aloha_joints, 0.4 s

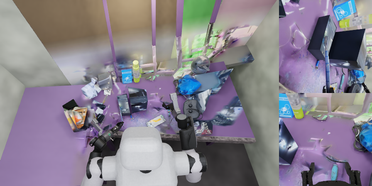R joints -9 14 2 -126 10 62 5, 462 -215 161, 79 13 -59, 16 -99 1, 70. L joints 35 21 -6 -133 -110 32 38, 330 143 126, 65 -52 -55, 37 -42 83, 9. Camera -90 19 1284, 50 -1 -86, -5 -100 -2
[0.614, 0.371, -0.110, -2.325, -1.915, 0.556, 0.665, 0.13, -0.154, 0.236, 0.032, -2.198, 0.181, 1.086, 0.082, 1.00]

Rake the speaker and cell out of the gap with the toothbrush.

[0.387, 0.466, 0.128, -2.315, -1.581, 0.545, 0.915, 0.00, -0.154, 0.236, 0.032, -2.198, 0.181, 1.086, 0.082, 1.00]
